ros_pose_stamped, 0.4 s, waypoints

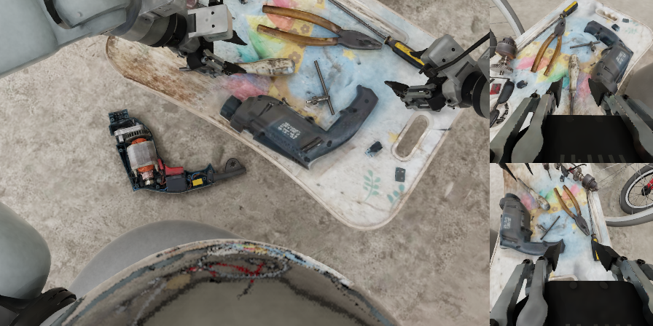R 527 -31 96, 19 62 -76, 98 -21 7, 61. L 426 207 70, 34 -54 -77, -84 -54 0, 48. Camera 118 23 960, 17 10 -98, 50 -87 0
right_pose: {position: {x: 0.5268, y: -0.0314, z: 0.0964}, orientation: {x: -0.721, y: -0.600, z: -0.289, w: 0.191}}
right_gripper: {position: 0.0606}
left_pose: {position: {x: 0.4256, y: 0.2067, z: 0.0700}, orientation: {x: 0.824, y: -0.452, z: 0.300, w: 0.166}}
left_gripper: {position: 0.0475}

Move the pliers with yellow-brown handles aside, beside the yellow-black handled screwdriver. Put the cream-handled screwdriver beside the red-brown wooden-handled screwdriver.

right_pose: {position: {x: 0.5707, y: 0.0299, z: 0.0738}, orientation: {x: -0.605, y: -0.735, z: -0.201, w: 0.232}}
right_gripper: {position: 0.0488}
left_pose: {position: {x: 0.4256, y: 0.2078, z: 0.0696}, orientation: {x: 0.824, y: -0.453, z: 0.299, w: 0.164}}
left_gripper: {position: 0.0468}
